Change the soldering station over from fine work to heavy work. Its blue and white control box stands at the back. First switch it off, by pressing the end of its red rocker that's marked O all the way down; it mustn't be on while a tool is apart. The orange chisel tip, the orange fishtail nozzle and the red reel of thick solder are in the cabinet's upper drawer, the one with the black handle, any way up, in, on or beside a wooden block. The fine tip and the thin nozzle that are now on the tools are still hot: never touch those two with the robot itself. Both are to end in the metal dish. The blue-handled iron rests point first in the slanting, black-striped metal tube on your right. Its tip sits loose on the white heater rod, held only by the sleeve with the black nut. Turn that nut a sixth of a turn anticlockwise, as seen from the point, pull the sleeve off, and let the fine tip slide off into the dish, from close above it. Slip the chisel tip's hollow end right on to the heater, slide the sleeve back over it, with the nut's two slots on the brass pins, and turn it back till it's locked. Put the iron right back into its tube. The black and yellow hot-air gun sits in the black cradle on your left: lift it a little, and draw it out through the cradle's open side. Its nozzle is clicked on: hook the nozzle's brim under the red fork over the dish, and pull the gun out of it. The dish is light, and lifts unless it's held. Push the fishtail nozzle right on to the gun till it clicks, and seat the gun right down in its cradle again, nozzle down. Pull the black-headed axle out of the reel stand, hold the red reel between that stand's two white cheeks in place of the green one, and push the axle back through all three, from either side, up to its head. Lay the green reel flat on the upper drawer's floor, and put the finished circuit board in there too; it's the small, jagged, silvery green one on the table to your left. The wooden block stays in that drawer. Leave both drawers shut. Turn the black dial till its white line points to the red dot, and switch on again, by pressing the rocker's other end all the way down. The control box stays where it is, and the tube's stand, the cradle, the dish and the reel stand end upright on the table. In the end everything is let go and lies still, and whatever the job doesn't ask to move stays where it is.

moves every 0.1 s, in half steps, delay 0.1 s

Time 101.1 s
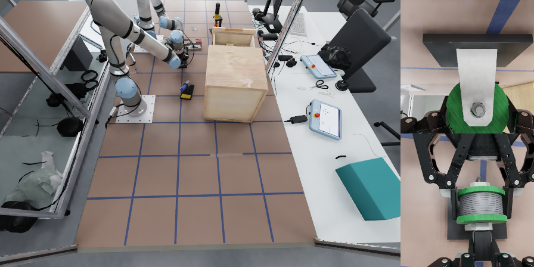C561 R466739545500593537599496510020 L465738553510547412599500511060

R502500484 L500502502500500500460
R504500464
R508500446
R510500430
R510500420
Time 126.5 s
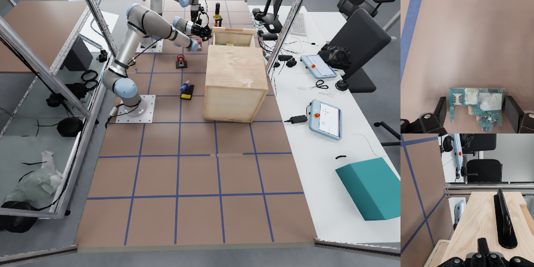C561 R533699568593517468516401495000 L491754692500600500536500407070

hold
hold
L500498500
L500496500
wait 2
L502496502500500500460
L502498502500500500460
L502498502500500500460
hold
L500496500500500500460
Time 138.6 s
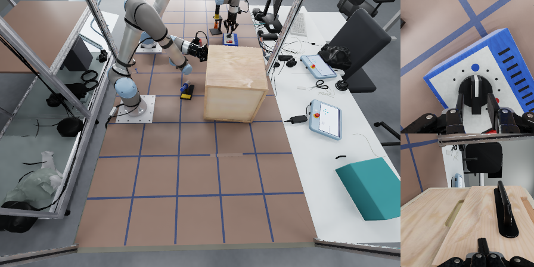C561 R528699508593517468516401495000 L570731635500600500585499447031

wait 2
L502504500
R500500498 L502510500
R500500496 L504516500500498500500
R500500494 L504520502
R500500492 L502522502
R500500492 L502522502500496502500
R500500492 L502518502
R500500492 L502512502
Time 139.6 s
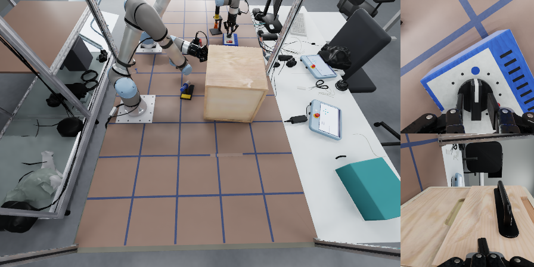C561 R528699507593517467516401495000 L571733636500600499585500447031

R500500490 L502508502
R498500490
R498500490
R498500490
R500500490
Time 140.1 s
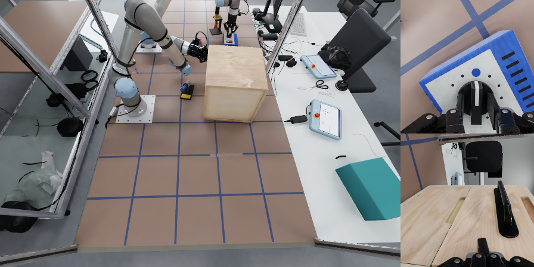C561 R528699506593517467516401495000 L571735636500600499586500448031

R500500490
R500500490
R500500490
R500500490
R500500500
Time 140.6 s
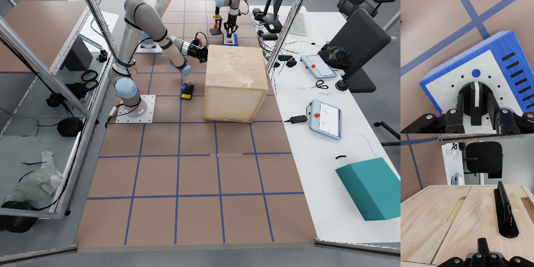C561 R528699505593517468516401495000 L571735636499600500586500448031

hold
R500500502
hold
hold
hold
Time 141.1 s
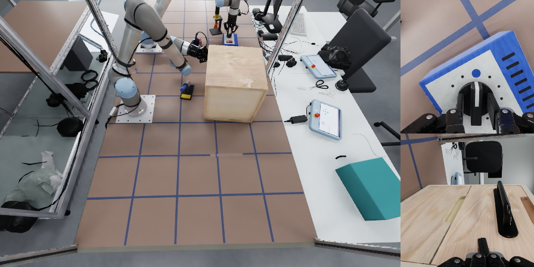C561 R528698505593517468516401495000 L571735636499600500586500448031

hold
hold
R500502514 L500500500500500500469
R502502526 L500500500500500500469
R504502550 L500498500500504500469
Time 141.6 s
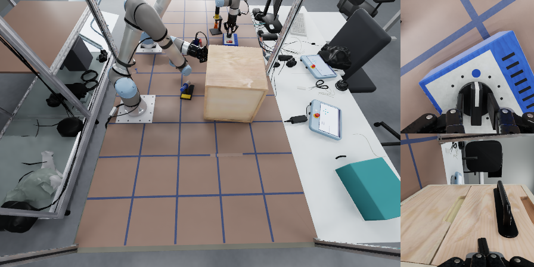C561 R528698506593517467516401495000 L571735636499600500586500448031

R506500570 L500498498500506500490
R506500586 L500498498500522498483
R506500596 L500498498500538498487
R506500596 L500498498500564498487
R506500594 L500498498500586500487
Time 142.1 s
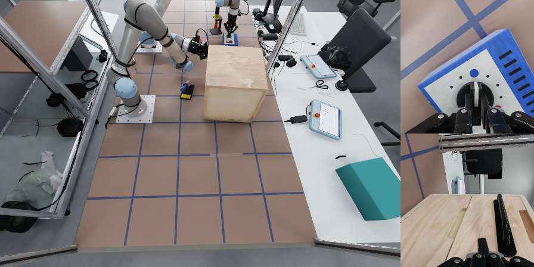C561 R529698516593517467516401495000 L571735636500600499581500442013

R504500578 L500498500502606500490
R504500562 L500498500502620500490
R502500542 L500498500502630500490
R502500526 L500498500500634500490
R500500514 L500498500500636500490
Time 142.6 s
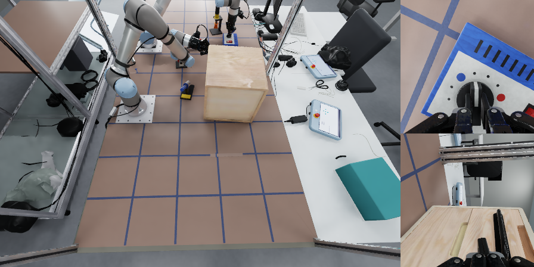C561 R529698527593517467516401495000 L571735636500600500539500408013

R500500506 L498498500500636500490
L500498500500638500490
L500498500500638500490
L500498500500638500490
L500498500500638500490
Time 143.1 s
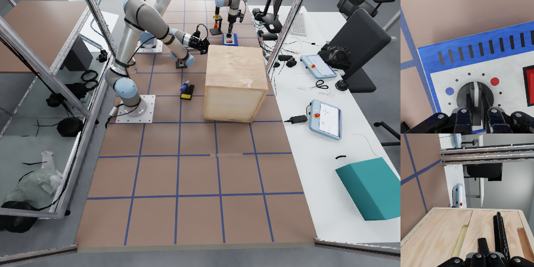C561 R529698528593517467516401495000 L571735636500600500469499405013

L500498500500630500490
L500498500500624500490
L500498500500594500490
L500498500500568500490
L500498500500540500514
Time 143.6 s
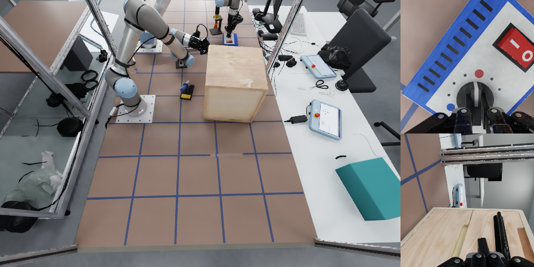C561 R529699528593517468516401495000 L571735636499600500418499443013

L500498500500522498513
L500482500500510498513
L500466500500504498513
L504454488500484494480
L508446476500464488473
